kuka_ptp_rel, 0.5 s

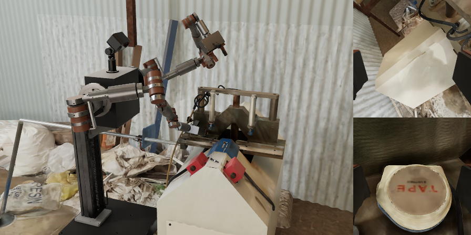R joints 9 101 -34 -80 -6 22 123, 423 163 40, 26 87 -42, 96 -28 1, 72. L joints -29 54 -40 -94 -83 129 -25, 470 413 440, 58 -3 -81, -52 -78 -35, 72. Camera 941 -1677 821, -32 88 -34, 94 34 0

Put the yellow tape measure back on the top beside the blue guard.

R: PTP_REL {A1 -0.52, A2 0.47, A3 0.04, A4 1.11, A5 -0.03, A6 -0.40, A7 -0.22}
